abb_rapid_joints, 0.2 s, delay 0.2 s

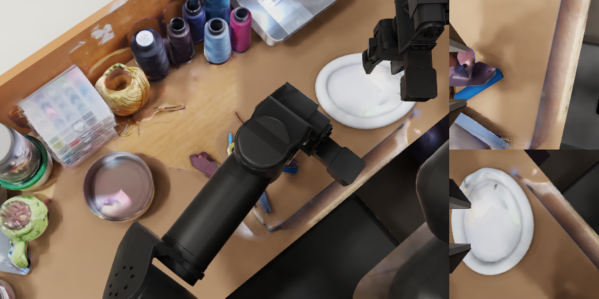R joints 4 -66 21 -130 37 -5 84, 269 -268 140, 0 0 -100, 64 77 0, 40. L joints -40 21 -79 -103 -51 -2 -91, 268 -36 67, 0 0 -100, -20 98 0, 53. Camera 152 205 965, 21 -17 -96, -63 -78 0
T_ROB_R: MoveAbsJ [4.0,-66.1,21.0,-130.2,37.1,-5.0,83.9], vmax, fine, tool0;
T_ROB_R: g_MoveTo 40.1;
T_ROB_L: MoveAbsJ [-39.7,20.9,-79.2,-102.8,-51.2,-1.9,-90.7], vmax, fine, tool0;
T_ROB_L: g_MoveTo 53.3;

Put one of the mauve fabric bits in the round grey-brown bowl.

T_ROB_R: g_MoveTo 39.7;
T_ROB_L: MoveAbsJ [-40.9,20.5,-82.3,-101.6,-50.8,1.5,-88.6], vmax, fine, tool0;
T_ROB_L: g_MoveTo 52.8;
